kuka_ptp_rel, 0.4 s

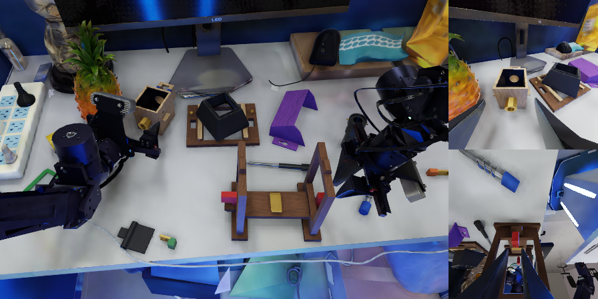R joints -8 97 69 -58 -24 97, 323 -279 91, 9 38 -92, -97 26 1, 21. L joints -22 138 84 43 13 4, 585 38 67, 81 -55 -22, -56 -83 1, 79. Camera 71 -12 607, 59 -15 -80, -25 -97 0

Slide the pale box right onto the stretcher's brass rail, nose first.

R: GRIP(20.4)
L: PTP_REL {A1 0.20, A2 1.10, A3 0.76, A4 0.98, A5 0.44, A6 0.41}
L: GRIP(79.6)
